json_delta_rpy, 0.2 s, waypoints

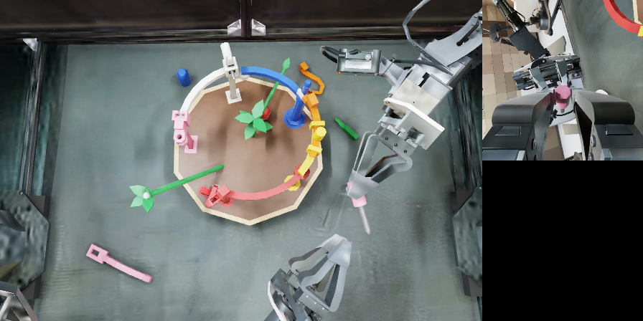R 67 -129 265, -69 60 -40, 33 -23 -92, 14. L -3 -112 245, 73 -67 13, -26 -10 96, 19. Camera 2 5 718, 22 1 -98, -1 -100 -1

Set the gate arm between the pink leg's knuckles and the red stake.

{"right": {"position": {"x": 0.1, "y": 0.1, "z": 0.2}, "rotation": {"roll": 0.0, "pitch": -0.1, "yaw": 0.0}, "grip": 0.00}, "left": {"position": {"x": -2.4, "y": 8.2, "z": 8.4}, "rotation": {"roll": 0.3, "pitch": 0.5, "yaw": 0.1}, "grip": 0.31}}
